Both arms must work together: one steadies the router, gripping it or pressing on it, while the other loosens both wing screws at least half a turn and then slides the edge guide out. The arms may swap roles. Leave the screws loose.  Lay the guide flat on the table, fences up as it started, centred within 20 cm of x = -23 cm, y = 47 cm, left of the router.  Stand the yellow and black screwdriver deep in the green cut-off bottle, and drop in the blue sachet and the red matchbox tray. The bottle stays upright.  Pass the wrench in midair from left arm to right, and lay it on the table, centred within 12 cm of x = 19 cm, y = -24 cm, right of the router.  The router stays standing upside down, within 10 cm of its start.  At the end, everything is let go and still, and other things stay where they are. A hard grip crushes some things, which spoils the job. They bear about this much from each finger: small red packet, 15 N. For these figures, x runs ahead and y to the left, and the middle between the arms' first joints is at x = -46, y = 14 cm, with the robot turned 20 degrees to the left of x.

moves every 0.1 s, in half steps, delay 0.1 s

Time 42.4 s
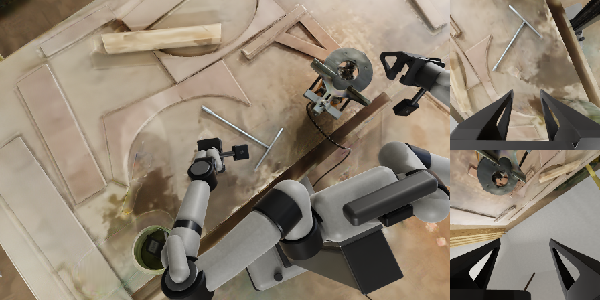C578 R611721356465562570409458492089e681748284 L505797312511598518506517402049e487700230

L600562611494548524500
L596574604493550527500
L579584596492550531500
L573584569492546525500
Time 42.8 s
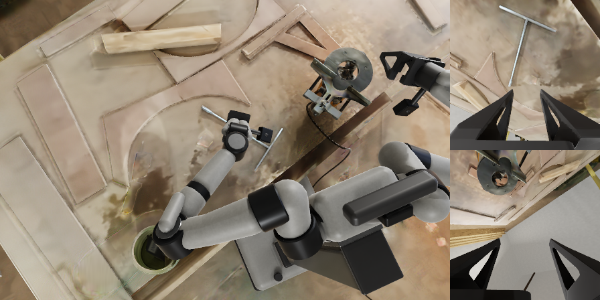C578 R611721356465562570409458492089e681748284 L519811333493599512470509405049e481727251

L561574554493542521500
L536554532496530516500
L522540519497520511500
L514520506497510505500
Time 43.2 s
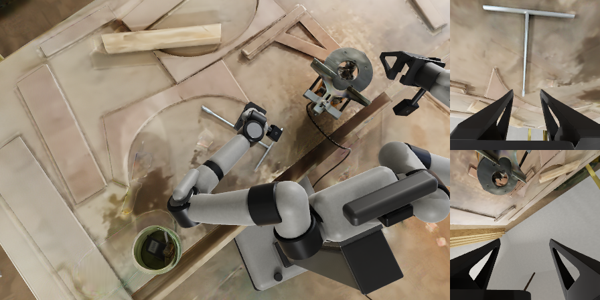C578 R611721356465562570409458492089e681748284 L526822341483598512450501413049e485739265

L512510499
L507502496
L505504495
L504504493
